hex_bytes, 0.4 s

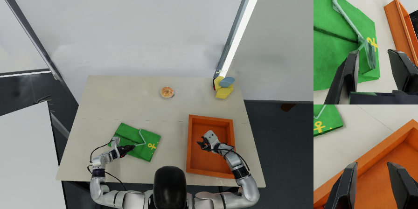R 239 950 393, -56 58 59, 73 1 68, 36. L -142 1042 392, 77 36 52, 57 -75 -34, 35. Camera 1122, 0 84 55, 100 0 0

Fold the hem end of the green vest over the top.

8008008008008008008F99736EF72886B8228548FF
